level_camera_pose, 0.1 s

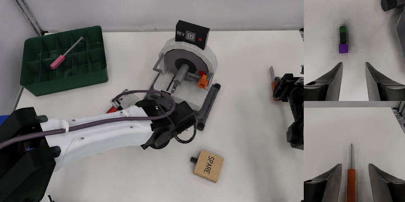R 407 635 437, 9 11 99, 100 -2 -9, 44. L -51 640 266, -32 78 54, 73 -16 67, 34. Camera 703, -5 86 50, 100 5 0
R602659359509511599600498491044 L487660316468578554573484567034

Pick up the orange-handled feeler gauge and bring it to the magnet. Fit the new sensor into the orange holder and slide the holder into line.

R602659359509511599600498491045 L484660318461572557573487567034
